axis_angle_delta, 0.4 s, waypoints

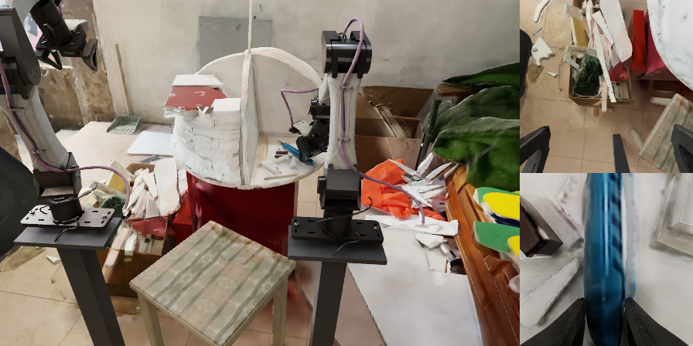R 415 -259 580, 40 26 -88, 65 -76 8, 28. L 281 363 900, 48 3 -87, 2 -100 -2, 90. Camera -647 -187 1158, 85 6 -52, 7 -100 0

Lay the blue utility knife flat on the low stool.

right position: -3.2 -0.4 5.2; rotation: -0.35 -0.21 0.91 4.6; gripper: 0.0
